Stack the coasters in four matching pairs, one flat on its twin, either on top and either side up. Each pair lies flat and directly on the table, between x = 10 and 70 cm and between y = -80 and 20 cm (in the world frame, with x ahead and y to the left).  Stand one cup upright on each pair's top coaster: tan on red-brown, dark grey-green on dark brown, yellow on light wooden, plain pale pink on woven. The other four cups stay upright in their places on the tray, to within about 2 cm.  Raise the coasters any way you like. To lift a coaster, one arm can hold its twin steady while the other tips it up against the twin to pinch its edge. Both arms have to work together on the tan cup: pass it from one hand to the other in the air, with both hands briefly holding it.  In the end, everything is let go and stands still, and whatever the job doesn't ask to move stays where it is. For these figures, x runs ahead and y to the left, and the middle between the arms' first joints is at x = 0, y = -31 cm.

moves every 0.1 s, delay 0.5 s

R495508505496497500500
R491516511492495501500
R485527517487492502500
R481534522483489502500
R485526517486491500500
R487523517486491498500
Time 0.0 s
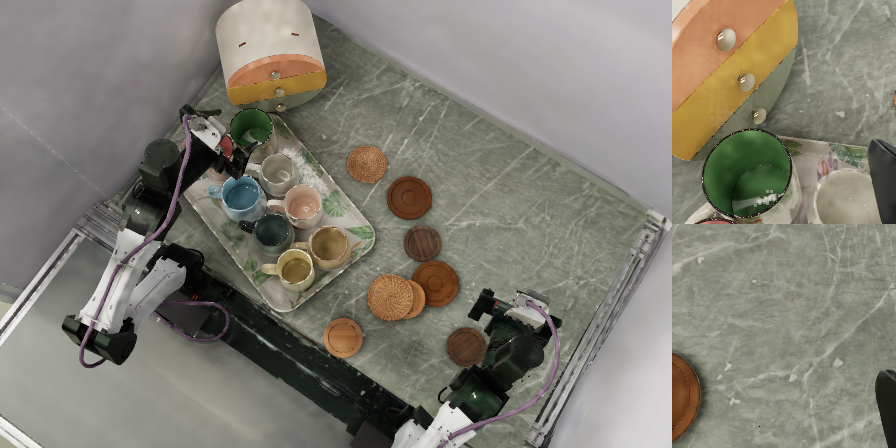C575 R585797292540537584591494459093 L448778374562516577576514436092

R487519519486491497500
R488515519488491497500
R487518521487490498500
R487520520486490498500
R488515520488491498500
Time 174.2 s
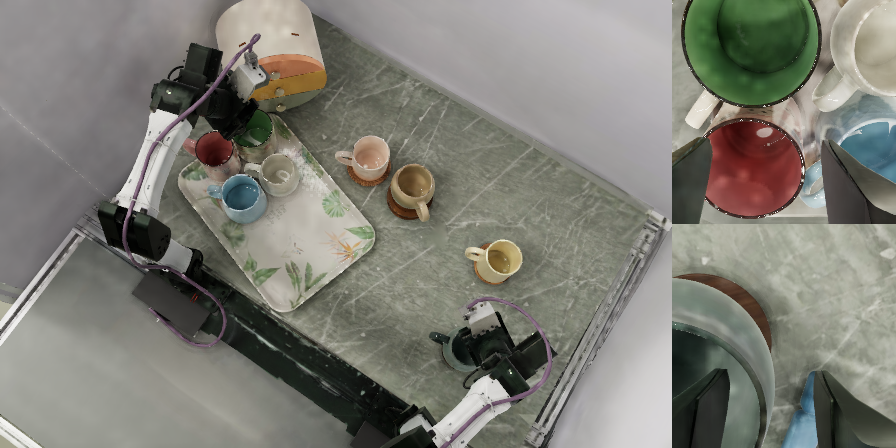C575 R577838279491578562588477541037 L444802389542585532560500420049

R485464501499500503513
R479467506498501505513
R471472515498502507509
R467476520497503508500
R470478520496506508500
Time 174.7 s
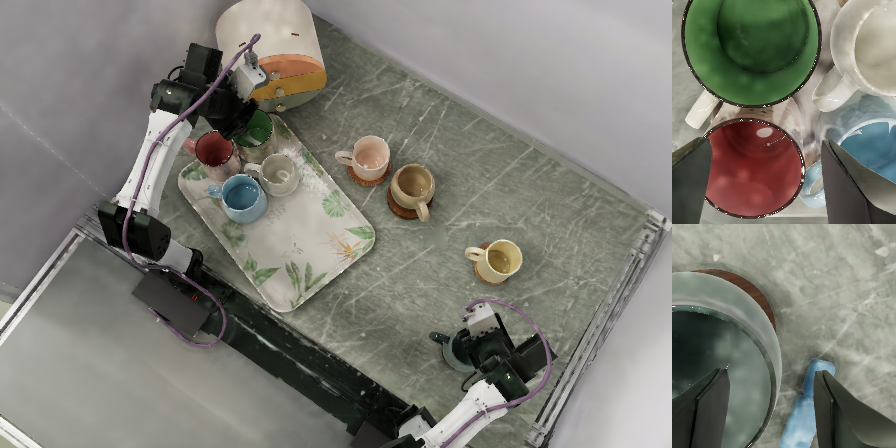C575 R576830278492578562588476541037 L444802389542585532560500420049

R474477521496508507500
R476477522496509507500
R475478524496509507500
R485485518496509505500
R485485519496509505500
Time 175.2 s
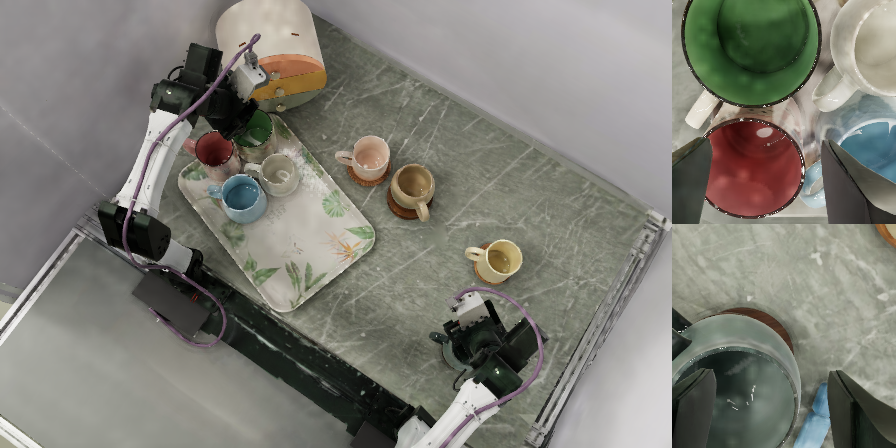C575 R564820284484577562587481546050 L444802389542585532560500420049

R485483522497510505500
R479478528498508505500
R484481524499507503500
R488483522499508503500
R491484521499509502500
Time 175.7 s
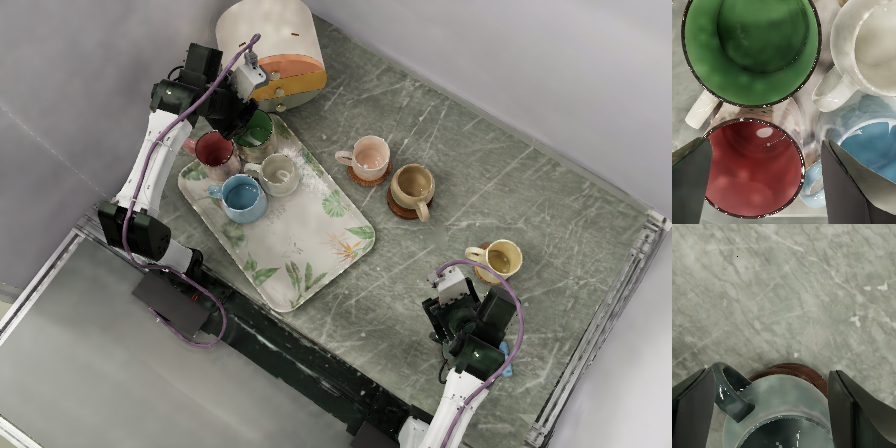C575 R553814292479577560589490545050 L444802389542585532560500420049

R490483522499508502500
R491484521500507501500
R495487517500507501500
R497489515500506500500
R498489514501505500500
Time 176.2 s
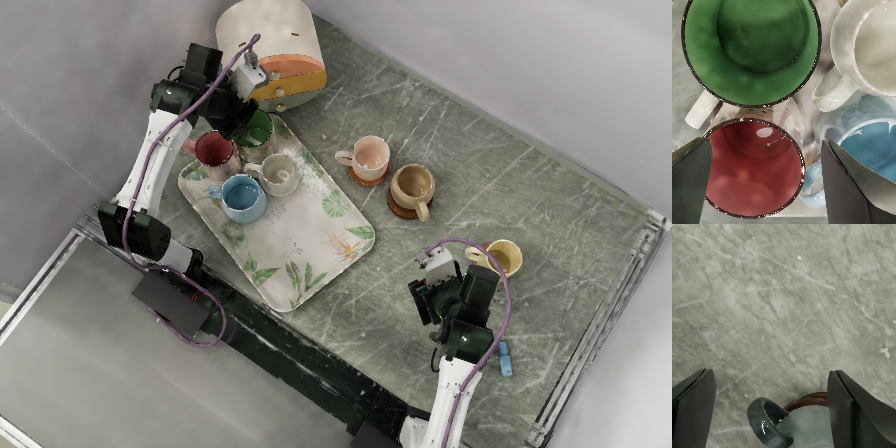C575 R544809299475577558590497543050 L444802389542585532560500420049

R498489513501505500500
R499490512501505499500
R499490513501505499500
R499490513501504499500
R501491512501504499500
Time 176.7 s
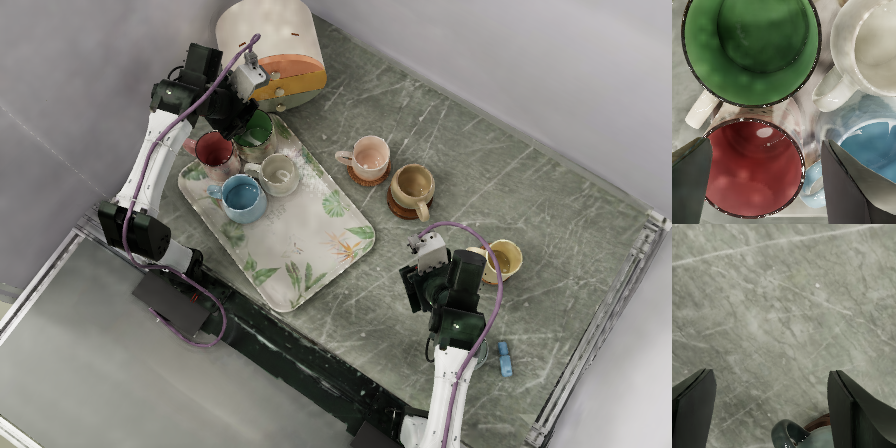C575 R539806304474577558591501541050 L444802389542585532560500420049

R502492509501504499500
R504493508501504498500
R504494507501504498500
R504494507501504498500
R504494507501504498500
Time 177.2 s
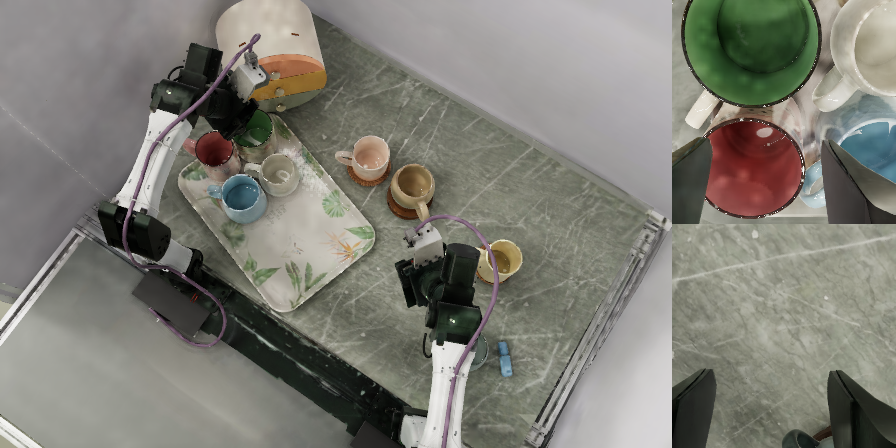C575 R537804306473577558591502540050 L444802389542585532560500420049

R504495506501503498500
R503497504
R502499502
hold
hold
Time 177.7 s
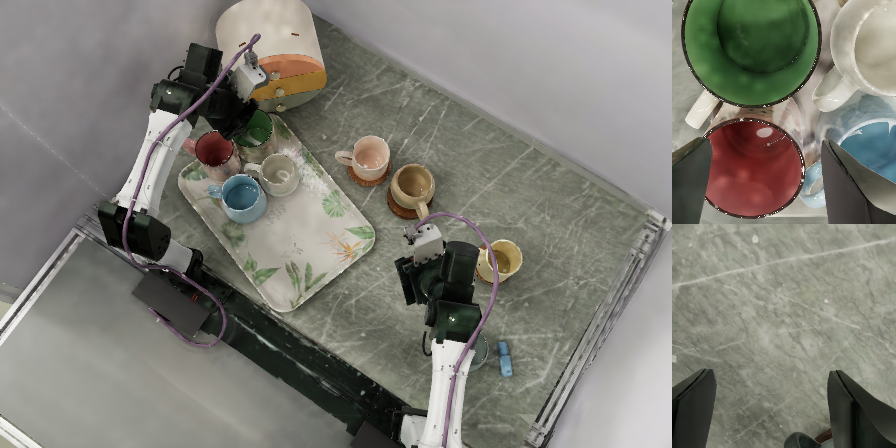C575 R537803307474577558592502539050 L444802389542585532560500420049

hold
hold
hold
hold
hold
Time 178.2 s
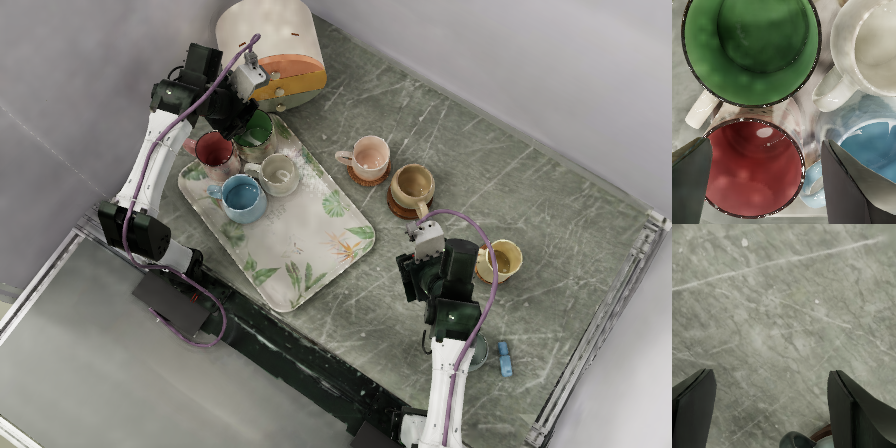C575 R538803307476577559593501537050 L444802389542585532560500420049

hold
hold
hold
hold
hold
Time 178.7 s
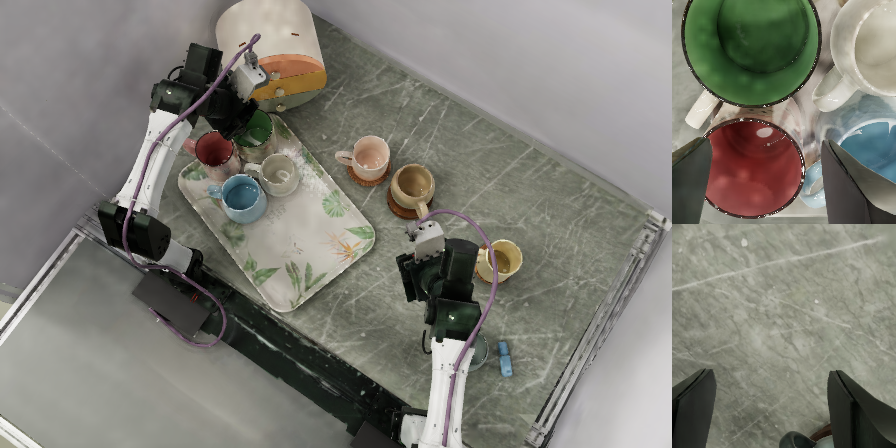C575 R538803307476577559593501537050 L444802389542585532560500420049

hold
hold
hold
hold
hold
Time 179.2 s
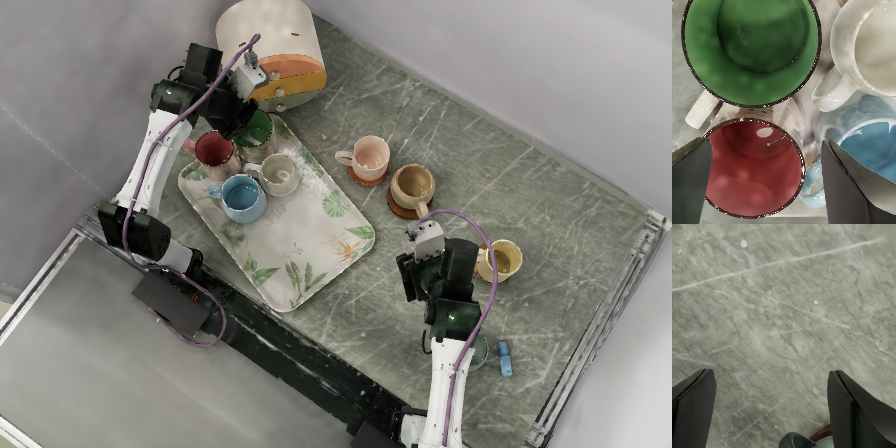C575 R538803308476577559593500537050 L444802389542585532560500420049

done
